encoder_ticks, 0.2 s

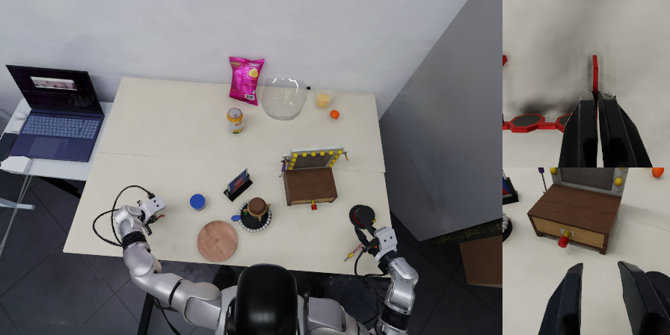R joints 21 -56 -50 -20 46 40 52, 243 -297 174, 80 43 -42, 48 -88 0, 27. L joints -40 75 -43 53 -20 4 -72, 253 396 26, 17 -20 -96, -75 -66 0, 3. Camera 56 42 1001, 40 2 -92, 7 -100 1
2292,1411,1478,1822,2577,2500,2638,27,1588,2904,1556,2654,1822,2094,1233,3

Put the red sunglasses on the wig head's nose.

2292,1411,1478,1822,2577,2500,2638,28,1579,2958,1564,2592,1812,2131,1197,0
